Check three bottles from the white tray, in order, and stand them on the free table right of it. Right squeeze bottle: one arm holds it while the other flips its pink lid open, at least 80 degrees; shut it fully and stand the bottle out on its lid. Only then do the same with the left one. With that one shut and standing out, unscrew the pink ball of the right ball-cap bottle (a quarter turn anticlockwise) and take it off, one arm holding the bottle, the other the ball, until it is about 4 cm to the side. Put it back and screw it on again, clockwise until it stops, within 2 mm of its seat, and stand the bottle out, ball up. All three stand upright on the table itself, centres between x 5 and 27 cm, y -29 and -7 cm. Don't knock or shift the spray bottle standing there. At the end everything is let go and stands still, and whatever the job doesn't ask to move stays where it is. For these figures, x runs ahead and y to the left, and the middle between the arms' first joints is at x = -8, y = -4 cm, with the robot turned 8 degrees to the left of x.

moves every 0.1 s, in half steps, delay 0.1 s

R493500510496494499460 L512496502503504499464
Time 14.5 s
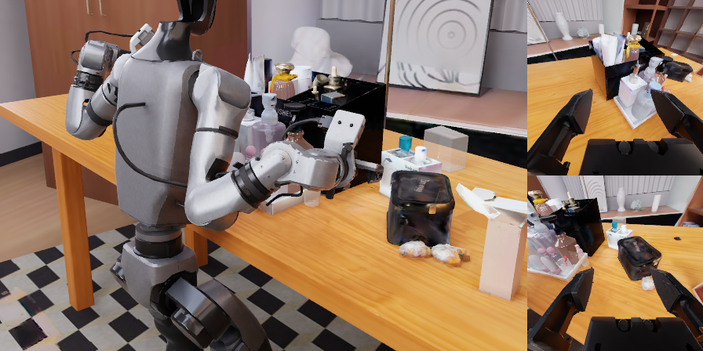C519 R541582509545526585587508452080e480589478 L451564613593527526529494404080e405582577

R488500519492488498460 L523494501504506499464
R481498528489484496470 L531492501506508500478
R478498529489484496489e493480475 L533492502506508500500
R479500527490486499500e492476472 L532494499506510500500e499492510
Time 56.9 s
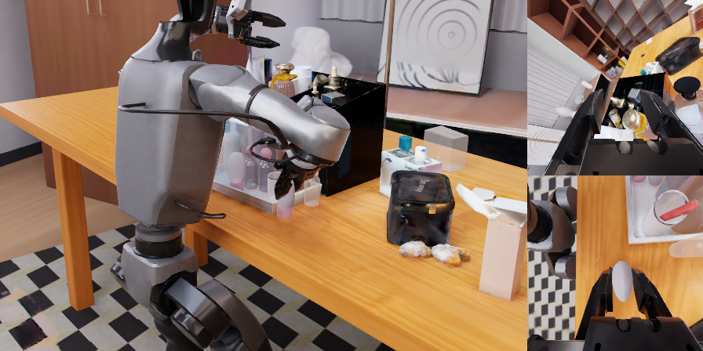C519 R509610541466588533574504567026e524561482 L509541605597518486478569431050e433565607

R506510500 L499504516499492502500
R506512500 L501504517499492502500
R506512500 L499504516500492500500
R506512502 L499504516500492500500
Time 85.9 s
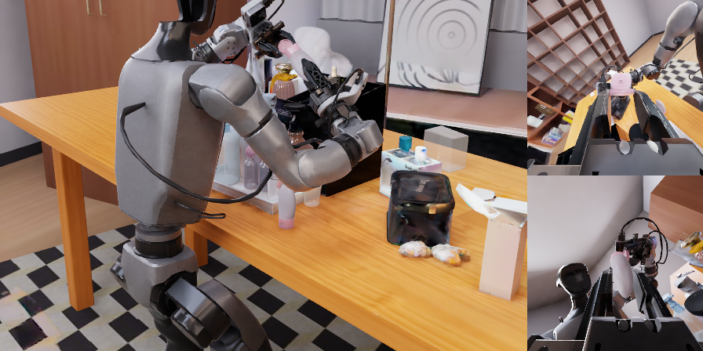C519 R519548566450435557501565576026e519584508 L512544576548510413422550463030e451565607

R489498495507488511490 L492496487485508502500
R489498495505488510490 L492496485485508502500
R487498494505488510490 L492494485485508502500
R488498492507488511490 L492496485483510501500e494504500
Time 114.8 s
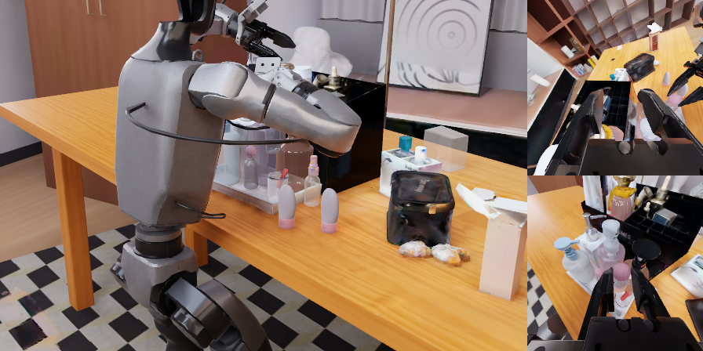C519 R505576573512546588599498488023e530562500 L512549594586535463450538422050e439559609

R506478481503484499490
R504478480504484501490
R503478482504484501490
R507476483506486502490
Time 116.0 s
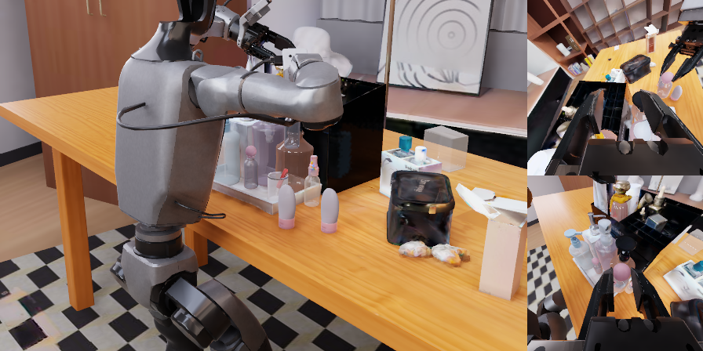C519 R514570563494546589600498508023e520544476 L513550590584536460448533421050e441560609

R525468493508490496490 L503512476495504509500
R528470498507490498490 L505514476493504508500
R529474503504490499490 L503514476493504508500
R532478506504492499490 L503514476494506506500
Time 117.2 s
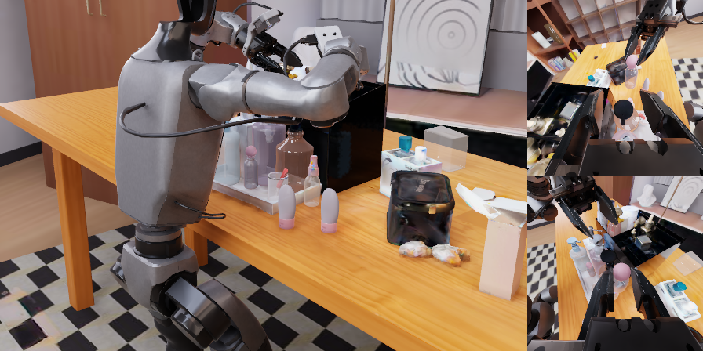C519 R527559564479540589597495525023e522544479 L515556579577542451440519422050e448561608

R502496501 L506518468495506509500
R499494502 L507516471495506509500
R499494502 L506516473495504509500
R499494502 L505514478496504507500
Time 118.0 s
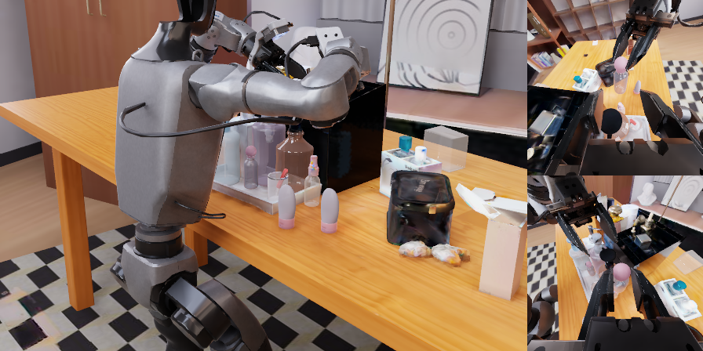C519 R527560564479541589597495525023e522544479 L517560571572545447437511423050e454563607

R499494502 L510508487497502501500
R499494502 L509506486
R499494502 L508504488
R500496500 L508504488
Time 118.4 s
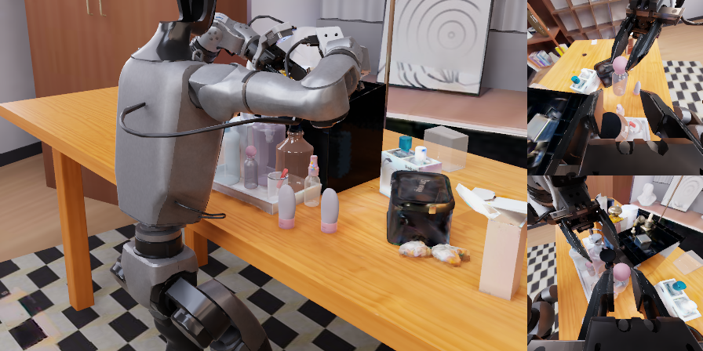C519 R527559564479541589597495525023e522544479 L519561570572545446437510423050e455563606

L507506490
L507504492e500494500
L507504492500502500500e499494502
L505504489
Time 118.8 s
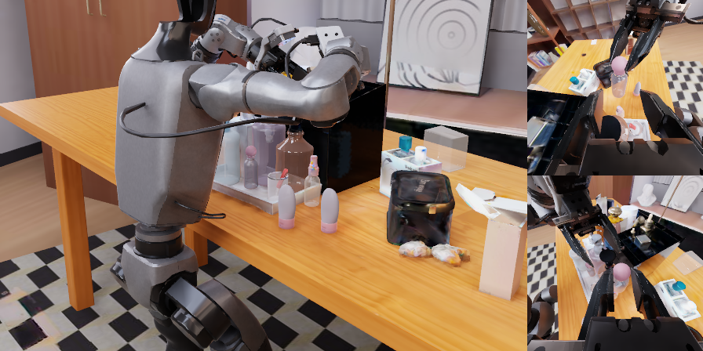C519 R527559564479540589597495525023e522544479 L520562569572545446437510423050e456563606

L505504489
L506502487
L508502488497502501500
L507504490
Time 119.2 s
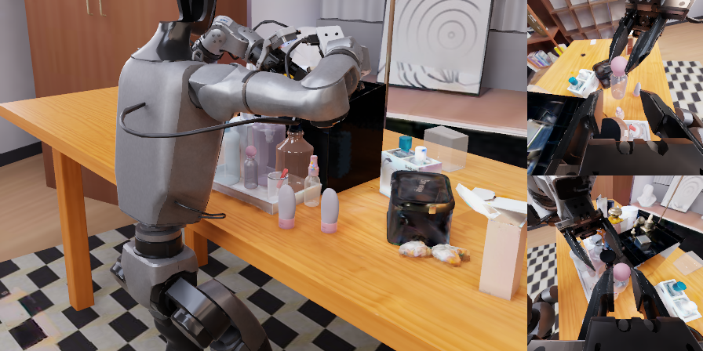C519 R527559564479540589597495525023e522544479 L521563568571545446436509424050e456563606

L507504490
L505504491
L502502492
hold
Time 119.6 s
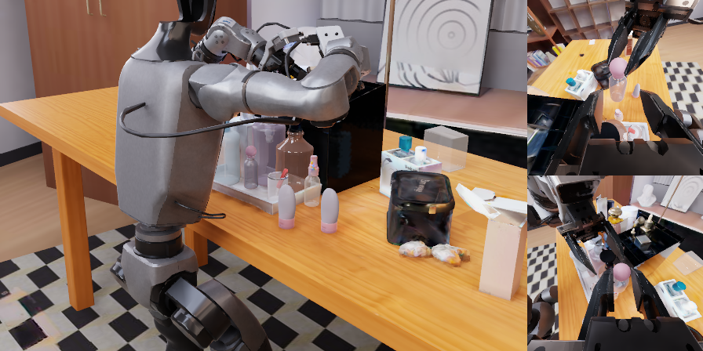C519 R527559564479540589597495525023e522544479 L522564567571545445436508424050e457564605

L501500496
hold
L499500496
L499498496
L499498496
hold
L501498496
L501498496
hold
hold
L499500496
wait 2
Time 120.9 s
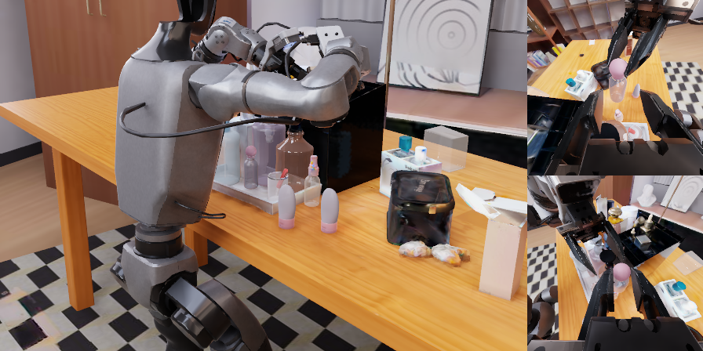C519 R527559564479540589597495525023e522544479 L522564566571545445436508424050e458564605

hold
L507506498
L512510495
L514512494
L516510497
L513510498
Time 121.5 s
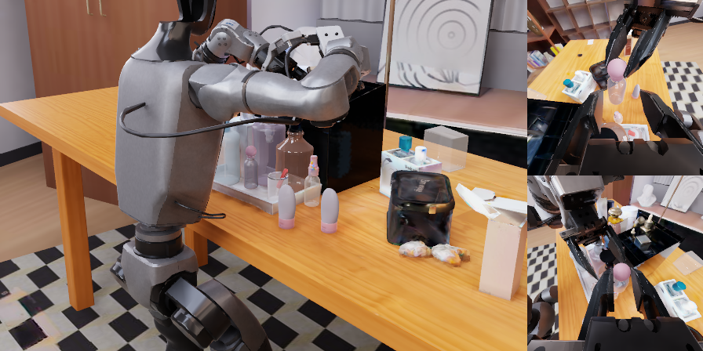C519 R527559564479540589597495525023e522544479 L523565565570545444435508425050e459564605

L513512500
L513510500
L511510499
L511508499
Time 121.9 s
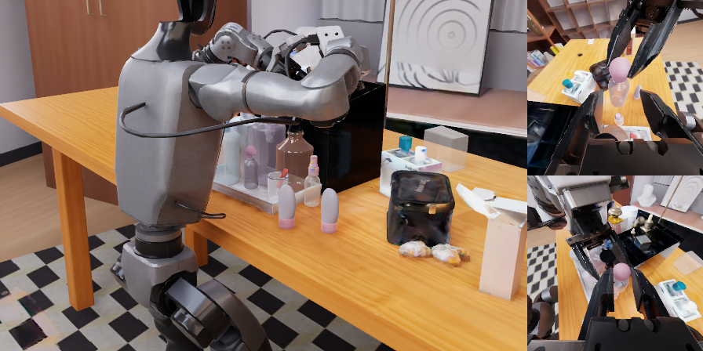C519 R527559564479540589597495525023e522544479 L525567564570545445435508424050e460565604

L509506499
L507504498
L507504498
L507504498
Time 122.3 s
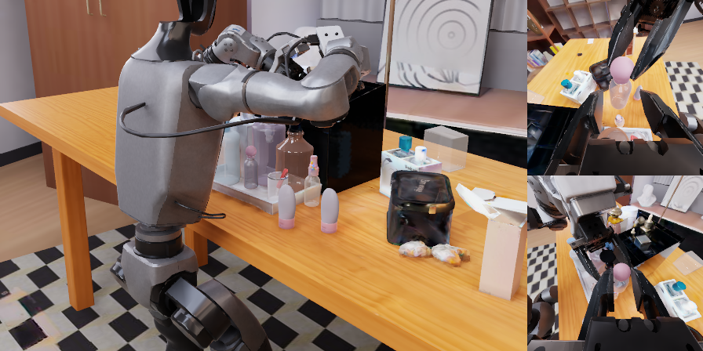C519 R527559564479540589597495525023e522544479 L527568564570545444435507424050e461565604

L509504497
L509504497
L509504497
L508502496
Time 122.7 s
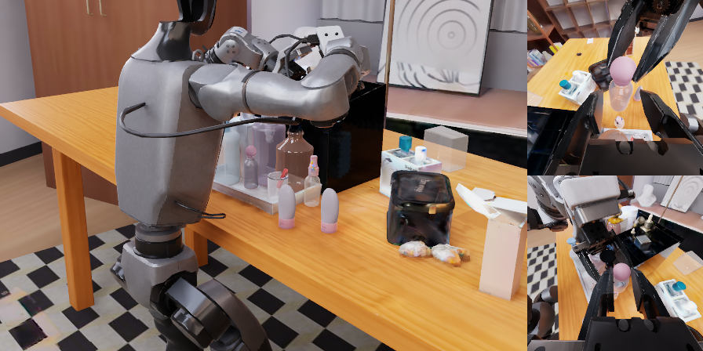C519 R527559564479540589597495525023e522544479 L528569563570545444435507424050e461566603

L508502496
L509502497
L509502499
L504500499
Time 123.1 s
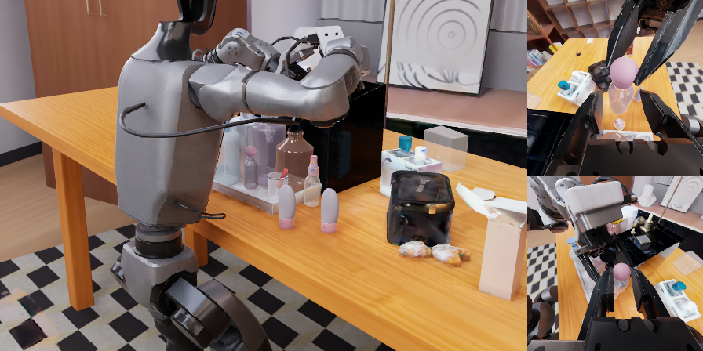C519 R527559564479540589597495525023e522544479 L529570562570545444435507424050e462566603

hold
L502496501503500499468
L503498499503500499468
L503498499503500499481
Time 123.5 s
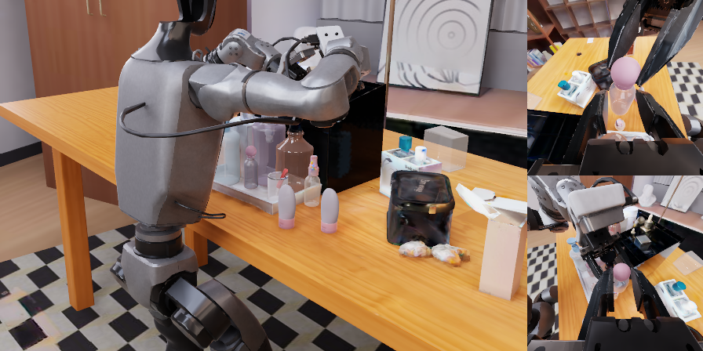C519 R527559564479540589597495525023e522544479 L529570562570545445435507424034e462566602

L500498500501500498489
L500498500501500498489
L500498500501500498489
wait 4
R487502496499490496490 L490500493501514498490
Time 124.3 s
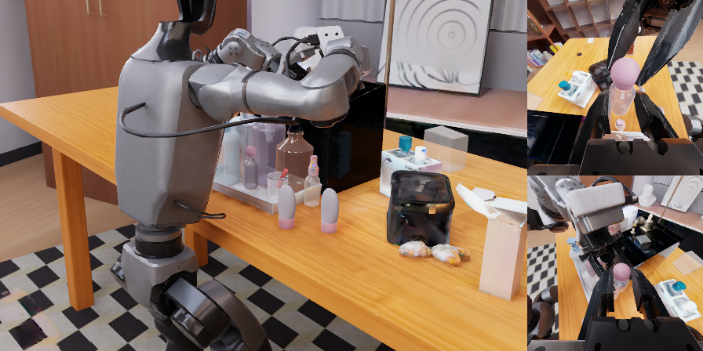C519 R527559564479540589597495525023e522544479 L529570562570545445435508424030e462566603

R476504490500478492490 L479504487503528499490
R476504490499478491490 L478504489503526499490
R474506488499476491490 L477506487503528499490
R473506487499474489490 L475506486503532499490
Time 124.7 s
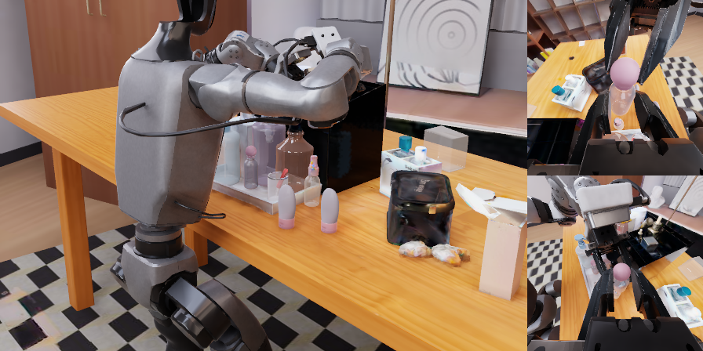C519 R524559562471541587594493534023e522544479 L526570561564545437427509433030e460565604

R476506490500478492490 L478506489503528499490
R474506490500476492490 L476506488504530499490
R470506489501472490490 L474506488504532499490
R476506490500476492490 L480504492504526499490
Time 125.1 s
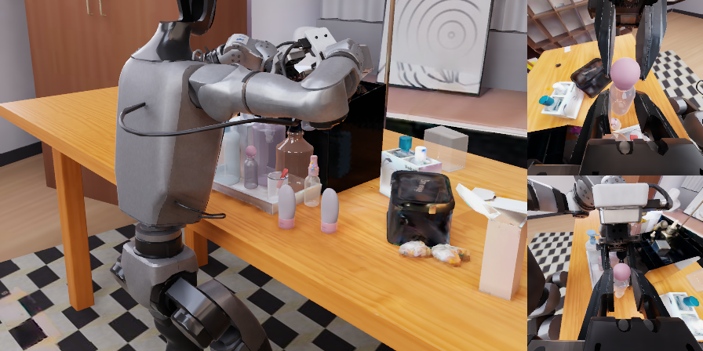C519 R520560560461543581587489548023e522545479 L522571559552546428416511447030e459565605

R476506490500476492490 L478504491504528499490
R472506489501472490490 L474504488507532498490
R478504491502478492490 L478504491505526497490
R476504488502476492490 L478504491506528500490
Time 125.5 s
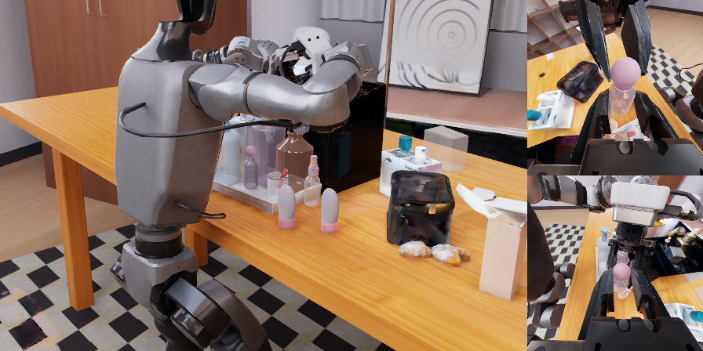C519 R515561558451545575578485560023e523546479 L518572557538547421408513463030e459564605

R473502487501474490490 L474504490506532500490
R478504489500478492490 L478506491506526502490
R476504488500476492490 L478506491506528500490
R473504487500474492490 L474506490508532502490
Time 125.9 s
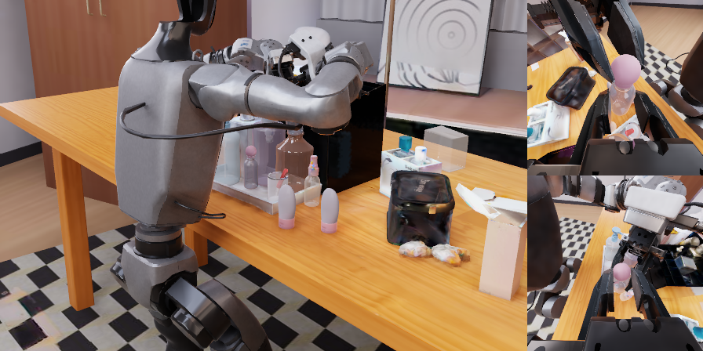C519 R511561556443546568568481571023e524547480 L514573555525550417403515479030e460563604

R476504490499478491490 L478504491506526500490
R476506488499478491490 L476504490508528502490
R473506487499474491490 L472504489510532503490
R476506488500478492490 L477504493508526502490
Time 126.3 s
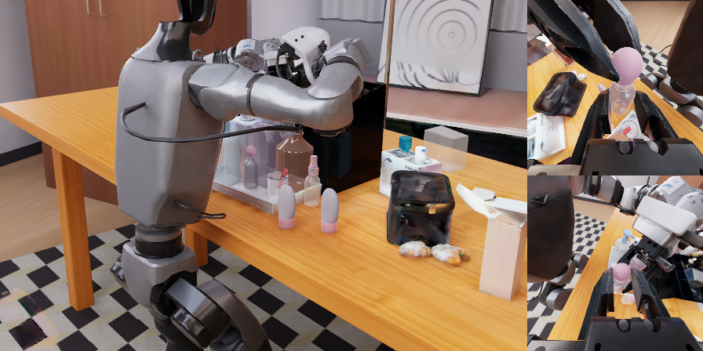C519 R507562554436549559557479580023e525548482 L510574554511554417401515497030e462562604

R485496493500488494490 L487502496504514501490
R491488495 L494500498
R494476494
R492470493 Le498480506
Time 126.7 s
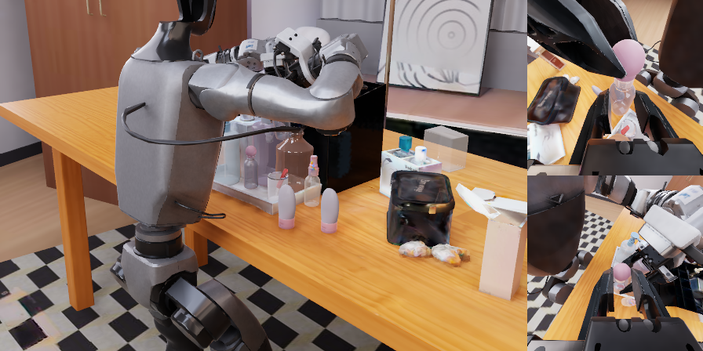C519 R504560552433551554550476583023e526548483 L508574553504557418401515505030e463562603

R494476494 Le496478505
R495476496 L500496500
R495474496
R497480497 L502496501
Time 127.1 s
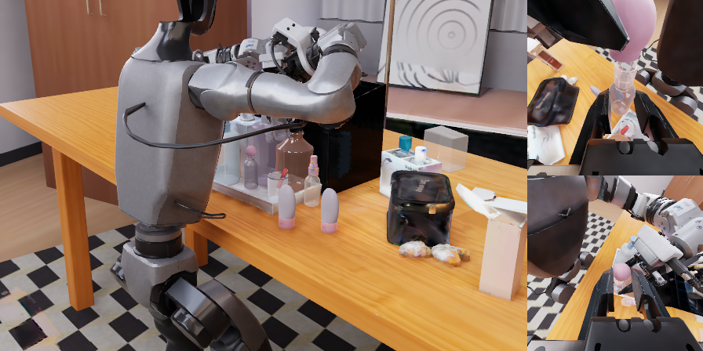C519 R503556552433551554549476584023e525545482 L507575553502557418401515508030e463559604

R504490493 L502494501
R511494491 L502494501
R518496489 L500496500e497484503
R518498489 Le497482503
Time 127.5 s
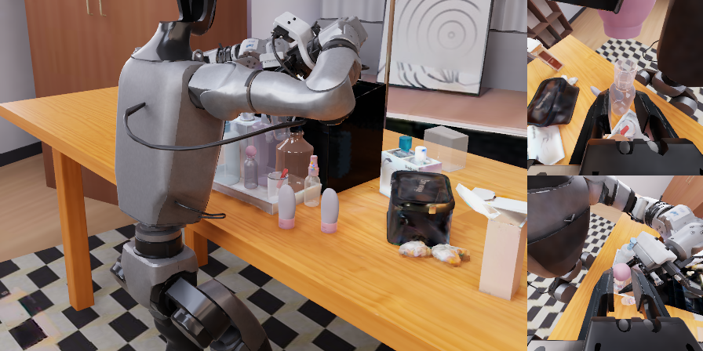C519 R504554550433551554549476584023e525544482 L507574553503557418401515507030e463559604

R519498491
R518500491
R517500493 L502496501
R515502492 L501496503
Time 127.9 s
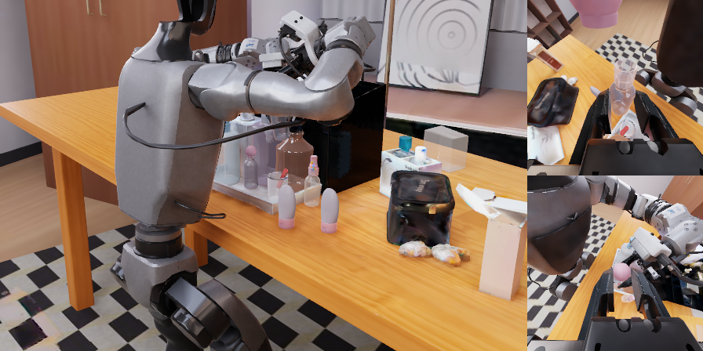C519 R507553548433551554549477584023e524544481 L507574552502557418401515507030e462557605

R514500494 L501496503
R512502495
R512502495
R510502495 Le499486502
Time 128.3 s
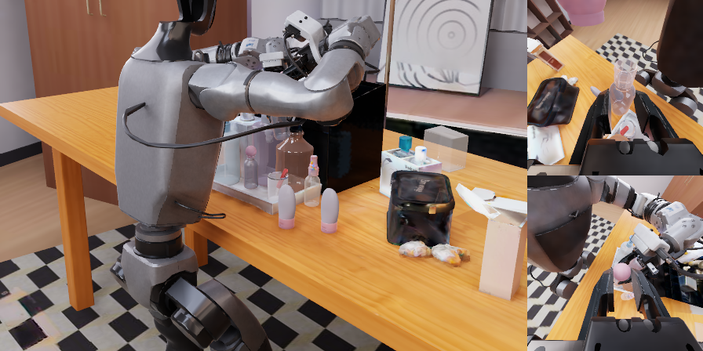C519 R509553547433551554549476584023e524544481 L507574553503557418401515507030e462557605

R510502495 Le497484501
R512502495
R512502495e495488496
R512502495e495486496
